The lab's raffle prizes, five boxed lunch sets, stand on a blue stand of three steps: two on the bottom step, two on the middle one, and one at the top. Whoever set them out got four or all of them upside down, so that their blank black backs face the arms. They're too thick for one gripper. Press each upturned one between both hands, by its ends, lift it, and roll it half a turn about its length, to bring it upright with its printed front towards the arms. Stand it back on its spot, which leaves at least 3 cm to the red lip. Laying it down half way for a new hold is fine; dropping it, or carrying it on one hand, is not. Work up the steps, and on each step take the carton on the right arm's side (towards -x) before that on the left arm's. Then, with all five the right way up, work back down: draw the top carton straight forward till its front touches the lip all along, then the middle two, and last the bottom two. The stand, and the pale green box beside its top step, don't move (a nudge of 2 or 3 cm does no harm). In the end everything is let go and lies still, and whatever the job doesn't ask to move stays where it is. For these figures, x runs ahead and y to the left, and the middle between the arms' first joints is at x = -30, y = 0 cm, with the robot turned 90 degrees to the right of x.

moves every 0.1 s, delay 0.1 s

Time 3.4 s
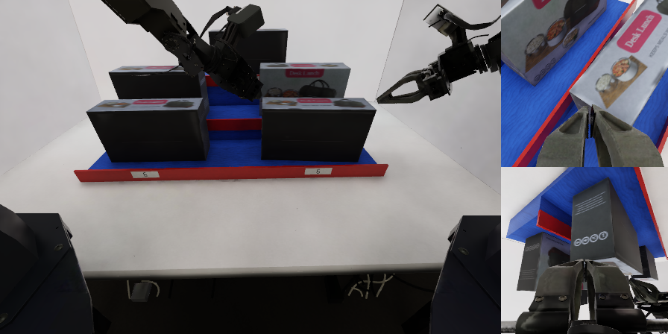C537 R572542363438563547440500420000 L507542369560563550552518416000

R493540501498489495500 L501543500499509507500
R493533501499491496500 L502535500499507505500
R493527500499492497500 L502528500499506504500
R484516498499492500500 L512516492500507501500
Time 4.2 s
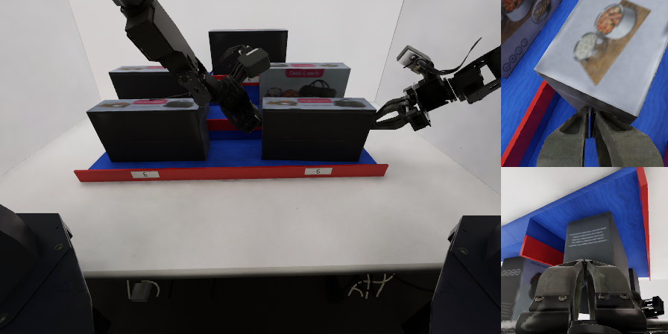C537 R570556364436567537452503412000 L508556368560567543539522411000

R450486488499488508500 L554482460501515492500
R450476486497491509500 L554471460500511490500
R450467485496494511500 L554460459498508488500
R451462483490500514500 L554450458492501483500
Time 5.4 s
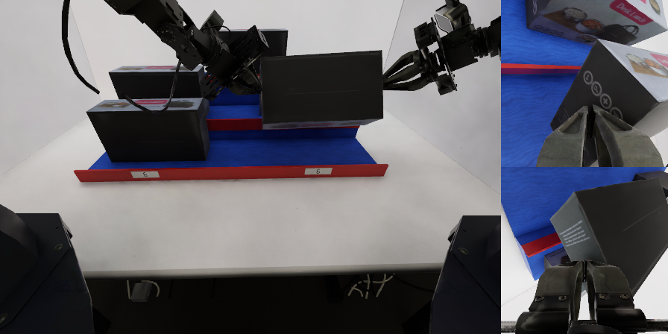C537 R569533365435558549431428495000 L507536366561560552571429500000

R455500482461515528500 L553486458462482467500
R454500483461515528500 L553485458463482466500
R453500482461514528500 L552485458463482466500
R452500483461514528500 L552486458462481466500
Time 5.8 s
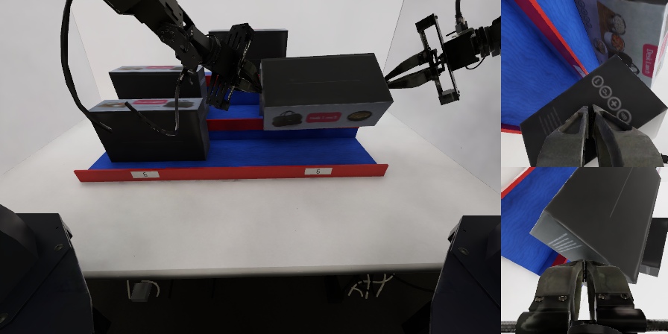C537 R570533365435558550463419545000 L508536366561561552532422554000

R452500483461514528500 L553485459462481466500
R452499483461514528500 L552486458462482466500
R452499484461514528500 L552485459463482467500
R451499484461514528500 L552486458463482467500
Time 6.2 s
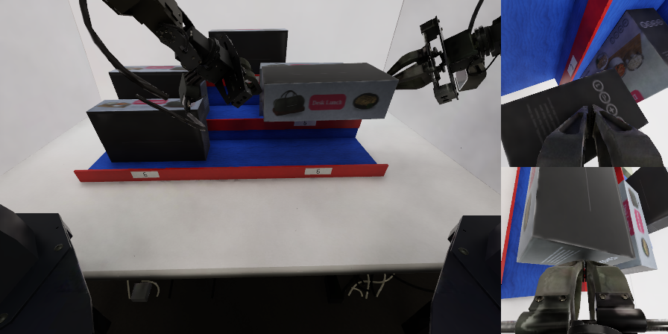C537 R570534365435558550514444582000 L508536366561560552469458585000

R451499484461514528500 L552487459463482467500
R451498485461514528500 L552488458463482467500
R451499485460514529500 L552489457462482467500
R451499486461514528500 L552489457462481467500
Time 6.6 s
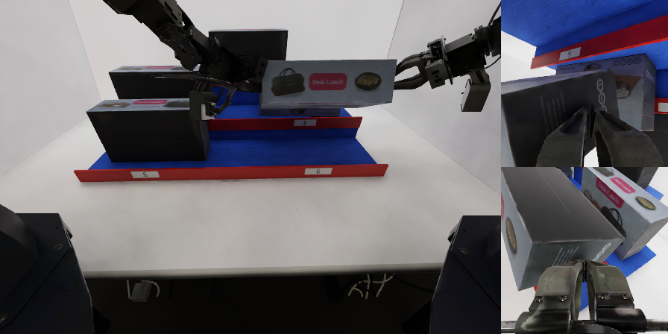C537 R569534364435558550558496581000 L508535367561560552426519565000

R452499487461514528500 L552490457462481467500
R453499488461515527500 L551490457462481467500
R452500487460514528500 L551489458461480466500
R452504488462512525500 L551493460463482469500
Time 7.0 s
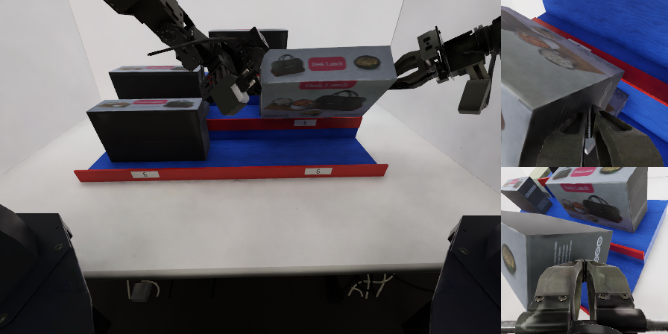C537 R569533364435557550575555537000 L508535366561560552431572497000

R452509489463510524500 L552496461466485471500
R452518491470503518500 L553505463474493478500
R451526492476497513500 L554514466480500484500
R451532492485489507500 L555521468488509490500
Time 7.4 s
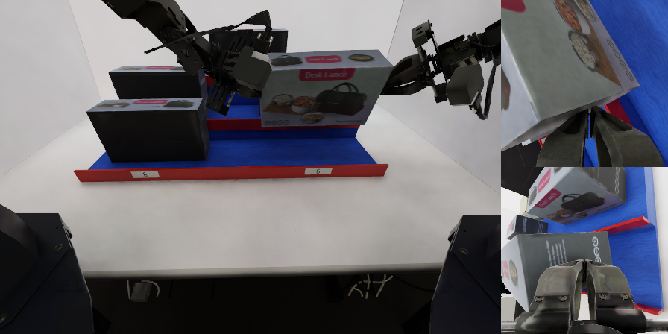C537 R569537365434558547566575499000 L508539366560562550457578455000

R451535491490484503500 L555520471495515494500
R449535489494481502500 L554518473499519496500
R447533487496479501500 L552514475502520497500
R446525485497479502500 L550507477503519496500
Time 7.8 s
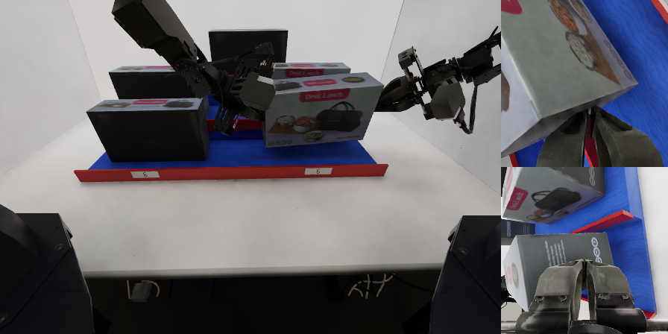C537 R571548368434562543566575493000 L510552365560568543456572447000

R444519483497480503500 L548500479503516494500
R446513481496482502500 L544493482503513494500
R449510480496483502500 L540489484503511494500
R459508483496486501500 L529489492503507495500
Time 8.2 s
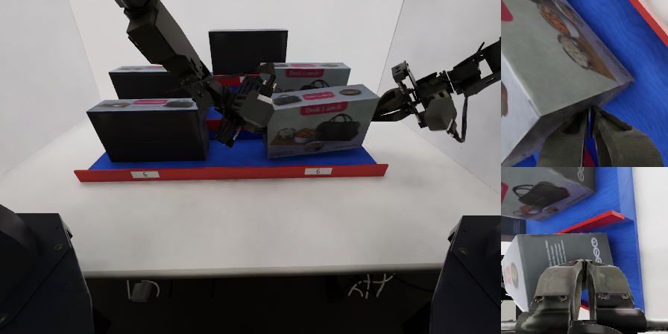C537 R571554369435564541568573495000 L510558364560570539450571450000

R470508486496490500500 L518491500502503496500
R479508489497493500500 L508493507501499497500
R489508493497497500500 L499496510501497499500
R496507494497499500500 L495498511500496499500
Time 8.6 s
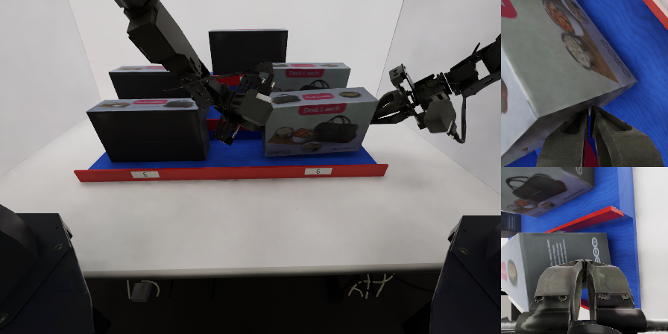C537 R571555368435566539570571496000 L509557366559569541451571450000

R502507495498501500500 L490500513500495500500
R505500495498503501500 L489494511500495499500
R508495494498505502500 L487490508499494498500
R514476500502512499500 L482474501496488492500
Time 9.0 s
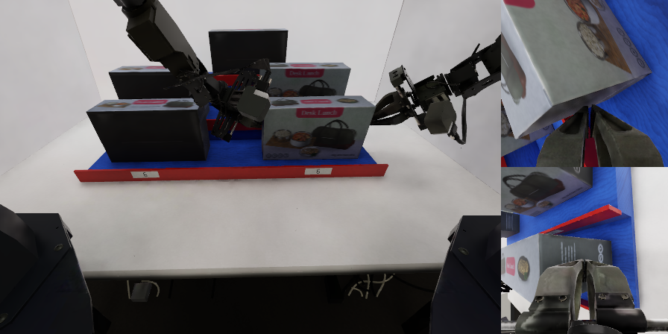C537 R572555368436566539570571495000 L507555370558568544455572448000

R519458506505518496500 L477462492492483487500
R505445512507523498500 L459454490495485486500
R489440513507526502500 L444452492500490487500
R457454509502520509500 L430461497504496492500
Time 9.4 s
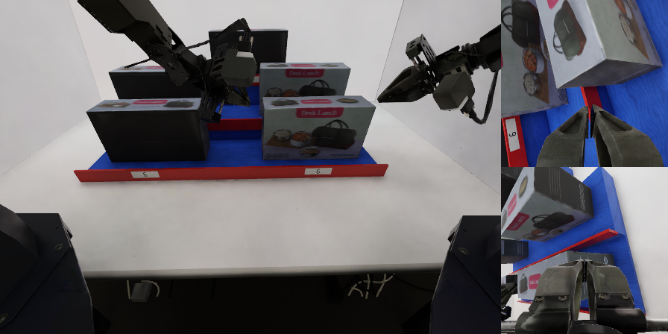C537 R576537372451563560568571482000 L495538368561560551476576440000

R432471505497514515500 L425473500506500496500
R417488500491508518500 L426485499505503500500
R412497496488506519500 L428492498504504502500
R412503494487504517500 L430498497502504503500
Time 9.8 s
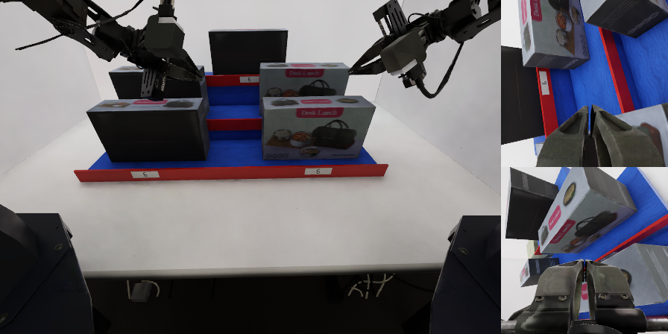C537 R554528375449557565553580471000 L472528370563554556477582447000

R412507493485504516500 L431501496501504504500
R412510494484504514500 L432504497500503504500
R412510495485504512500 L433505498499503504500
R411514494486503510500 L432511496496502503500
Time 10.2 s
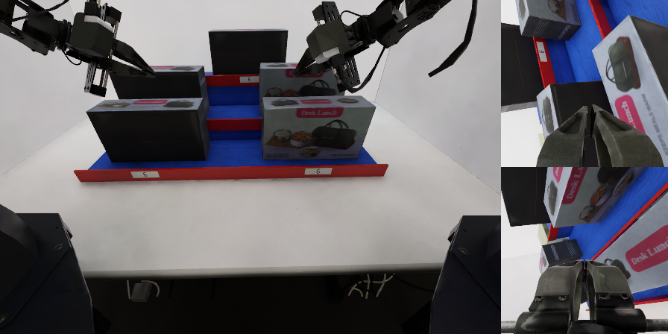C537 R523529373441556558535583456000 L448527369563555555470582452000

R412516493487503508500 L432516495495502501500
R414518494490502505500 L432525494493501499500
R415521495492501502500 L433530493491500497500
R434518496495500500500 L449529493491499496500
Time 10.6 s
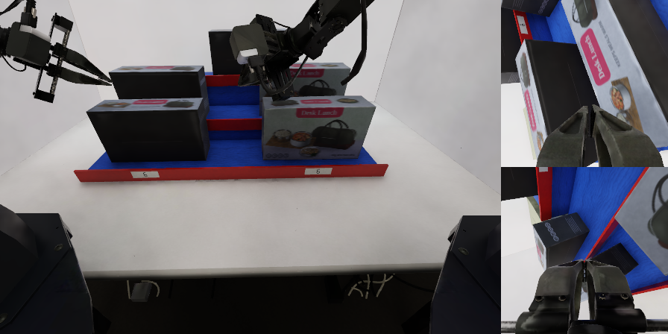C537 R490535372437559552527578444000 L421533368563559550467579448000

R451514496498499499500 L463526494492498496500
R474507499 L482517497495499497500
R488503500 L493510498497500498500
R495501500 L498506499
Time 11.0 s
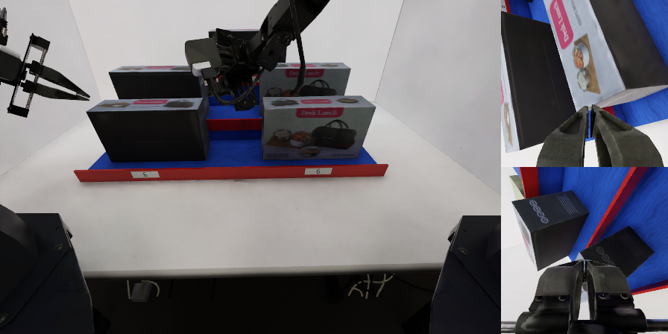C537 R479538371438560550528577442000 L413538367564561547469576444000

R495500499 L499504500
R496500498 L499505499
R497500498 L498504499499498498500
R498500498 L499503500
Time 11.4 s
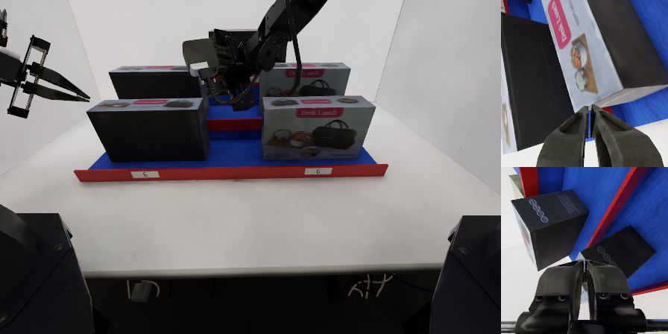C537 R478538371438560550528577442000 L412539367564561546469576443000

R500500500 L499502500
L501502499
hold
hold
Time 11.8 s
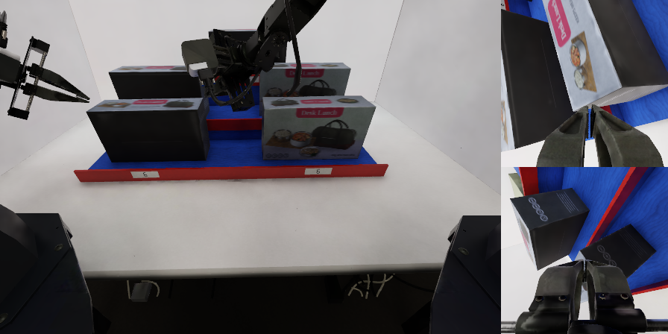C537 R478538371438560550528577442000 L412539367565560547470576443000

hold
R498518498500496496500 L500520497499503501500
R496536496500493492500 L499539496498505503500
R496544496500491491500 L500545497499507504500
R497542497500491492500 L501543499499507504500
R497533497501493494500 L503534502500507504500
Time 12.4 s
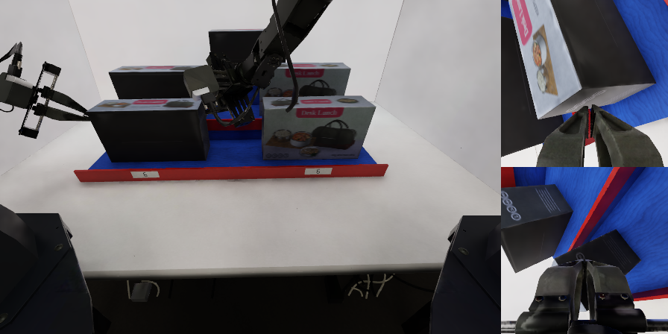C537 R476552369439566544540573445000 L411553365565563542465574443000

R498526498501494495500 L504526503500506504500
R489512490500494499500 L514513504501508502500
R479500482500493502500 L522503505501509500500
R464491467500490505500 L534497503501512497500
